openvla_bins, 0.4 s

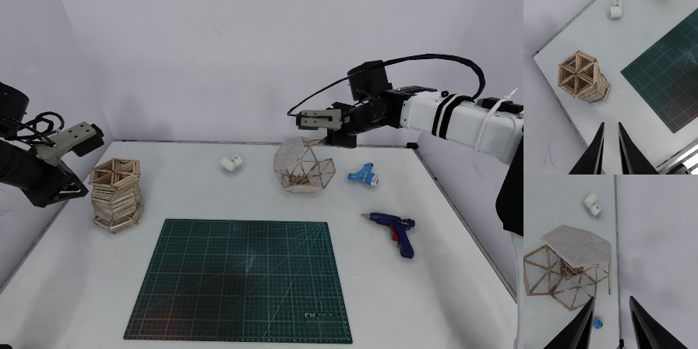R 161 -107 724, -40 9 91, 5 -99 11, 45. L -352 28 532, 20 33 92, 76 54 -36, 18. Camera 589, 2 -76 -65

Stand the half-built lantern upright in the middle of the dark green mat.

119 132 150 128 125 127 118 128 128 128 128 128 128 52
